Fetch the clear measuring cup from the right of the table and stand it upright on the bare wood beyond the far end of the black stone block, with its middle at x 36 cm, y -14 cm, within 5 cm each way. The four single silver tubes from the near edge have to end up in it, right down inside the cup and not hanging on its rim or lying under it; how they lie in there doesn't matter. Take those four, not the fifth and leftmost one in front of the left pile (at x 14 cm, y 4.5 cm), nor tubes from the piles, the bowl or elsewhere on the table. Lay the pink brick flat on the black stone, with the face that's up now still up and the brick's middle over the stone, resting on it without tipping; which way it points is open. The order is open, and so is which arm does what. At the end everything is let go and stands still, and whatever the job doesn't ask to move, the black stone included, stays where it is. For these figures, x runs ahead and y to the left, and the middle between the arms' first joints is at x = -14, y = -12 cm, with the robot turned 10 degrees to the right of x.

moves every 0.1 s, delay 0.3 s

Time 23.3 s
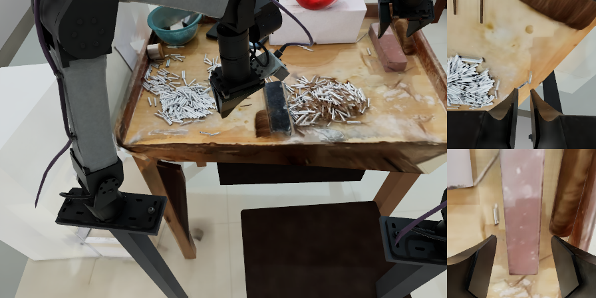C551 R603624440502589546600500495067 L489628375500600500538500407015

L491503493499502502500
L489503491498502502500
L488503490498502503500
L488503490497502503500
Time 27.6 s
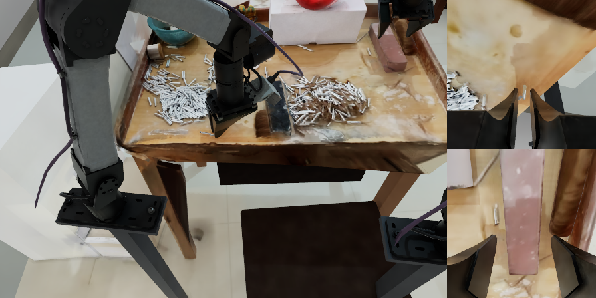C551 R603624440502589546600500495067 L487637373499600499535499407011

L500502505
L500502504
L500502503
L499501502
L499501502
L499501502
L499502502
L499502502
L499501502
L499501502
L499487502
L499472502
L501473503
L500474503
L497479501
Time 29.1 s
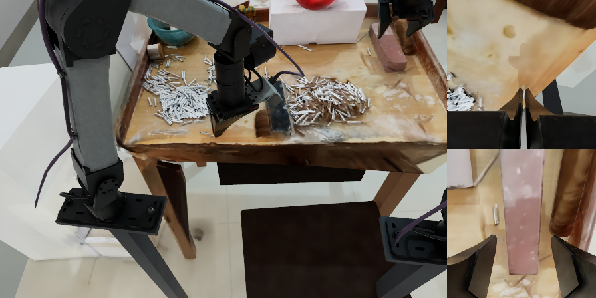C551 R603624440502589546600500495067 L487637372500600498535498406003

L496481499
L499466505
L502452511
L511450534505495495498
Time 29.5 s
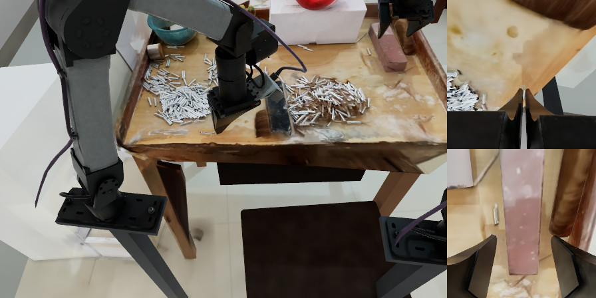C551 R603624440502589546600500495067 L488635373500600498535498406003

L514457551508490492498
L515473566510485489498
L518488571510483488498
L523499573511482487498
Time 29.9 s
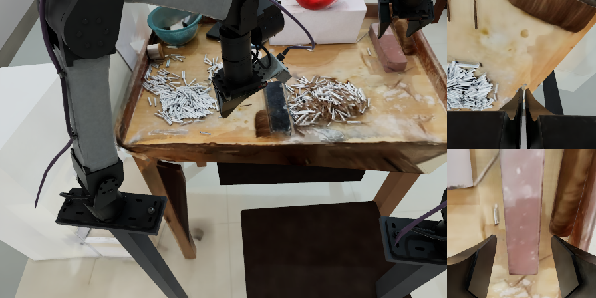C551 R603624440502589546600500495067 L493625380505600503537501407003

L530500577513480484498
L537496583516479480498
L539492587518479479498
L536492582517480480497
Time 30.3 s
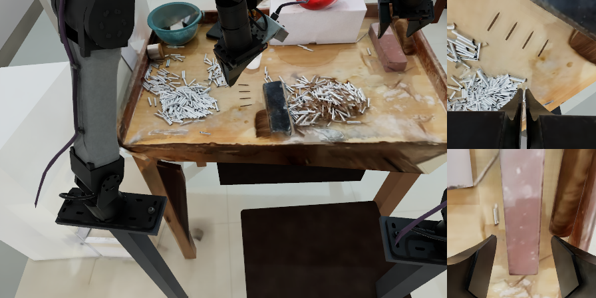C551 R603624440502589546600500495067 L497621400514598514552504415003

L533492575516482481498
L526491559513485484498
L520491548511488487498
L513489534509491491498
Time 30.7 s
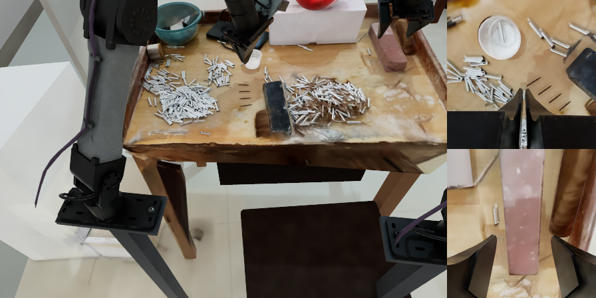C551 R603624440502589546600500495067 L506622423525592531568506427003

L509490525507494493498
L505494519506495495497
L504498517505496496497
L503505516505497496497
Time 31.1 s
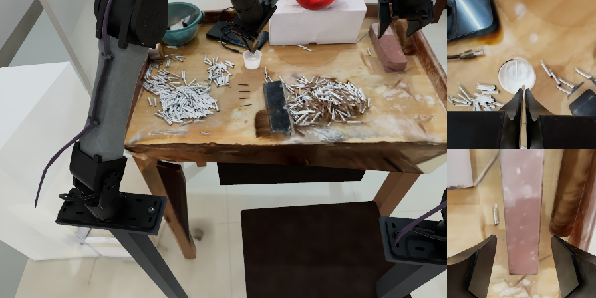C551 R603624440502589546600500495067 L511622433530587539575504434003

L502512515504497497497
L501516513504497498498
L500518511503497498498
L499514511502497499497
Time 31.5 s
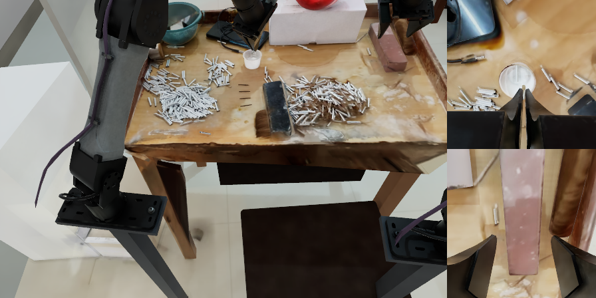C551 R603624440502589546600500495067 L512622435531585541576504435003

L499508511503497498498
L500504512503497498497
L500501511503497498498
L499501511503497498498
